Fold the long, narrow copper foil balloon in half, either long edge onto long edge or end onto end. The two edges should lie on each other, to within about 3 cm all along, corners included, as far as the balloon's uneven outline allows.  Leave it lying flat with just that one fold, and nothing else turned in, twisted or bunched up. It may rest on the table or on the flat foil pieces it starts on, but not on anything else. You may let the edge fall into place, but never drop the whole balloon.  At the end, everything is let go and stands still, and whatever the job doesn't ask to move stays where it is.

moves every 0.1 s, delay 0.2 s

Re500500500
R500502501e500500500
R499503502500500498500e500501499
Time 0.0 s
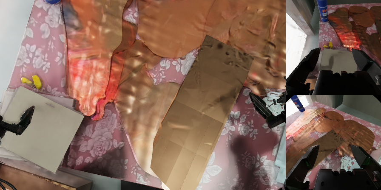C579 R566663288465558574592505539082e572658222 L428666279526560576595497470082e427661214

R499505504501500496500e500501499
R498507505502499495500e499502498
R497507506503499495500e499503497
R495508508503499495500e499503498
R494508509504499494500e499502498
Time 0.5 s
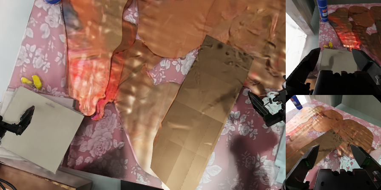C579 R566665289468559574592501539082e572658222 L428666279526560576595497470082e427661214

R492508510504499494500e499503497
R491508510505499495500e499503496
R489507511506499495500e499504496
R488507511507500496500e498505495
R486506511508501497500e498505495
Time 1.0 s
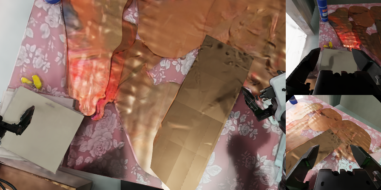C579 R564669293473558577592491539082e571659220 L428666279526560576595497470082e427661214

R486505511509502499500e498505494
R485504510509502500500e498505494
R484502509509503502500e498505494
R484502508509505503500e498504494
R485502506509507505500e498504493
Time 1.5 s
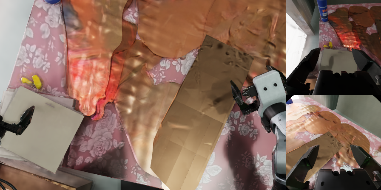C579 R560673298478551583593483534082e571661218 L428666279526560576595497470082e427661214

R486502504508508507500e498505493
R487502502507509508500e498505493
R490502500506511509500e498504494
R492504498504512509500e498504494
R494506496502513510500e497504494
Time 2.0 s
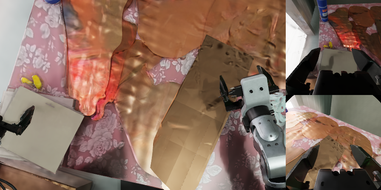C579 R556676300487541590597487520082e570663215 L428666279526560576595497470082e427661214

R497508494500514511500e497504494
R499510492499516511500e497504494
R501512489497516510500e498504493
R502514487496516510500e498503493
R502515485495516509500e498503494
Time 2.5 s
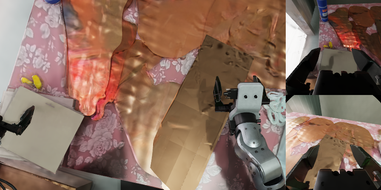C579 R555681297503540592600500497082e569665212 L428666279526560576595497470082e427661214

R502516484494515509500e498503494
R502516483493514508500e497503495
R503516483492514507500e498503495
R502515483492512506500e498502496
R501514483492511506500e498502496
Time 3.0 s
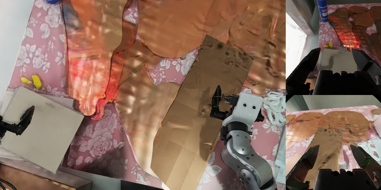C579 R558689290519550585596509472082e568666209 L428666279526560576595497470082e427661214

R501512484493509505500e498502496
R500509487494507504500e498502497
R499507490496505503500e499501498
R498504494498503502500e499501499
R498501497e499500499
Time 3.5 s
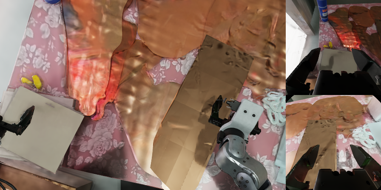C579 R559695283528560575590511457082e567667207 L428666279526560576595497470082e427661214

hold
R498499500
R498499500
R498499500
R499498500
hold
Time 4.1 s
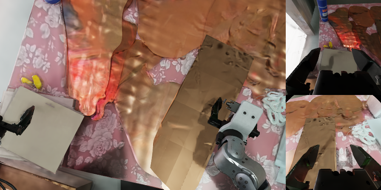C579 R559696282529562573589512455082e567667207 L428666279526560576595497470082e427661214

hold
hold
hold
R500506500497500493473
R500511500494499487473
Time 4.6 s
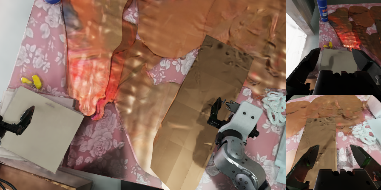C579 R558696282528562573589512455082e567667207 L428666279526560576595497470082e427661214

R499517500495499488468
R501519499497500493481
R501515500500500497481
R501511500500500499489
R501507500500500499488
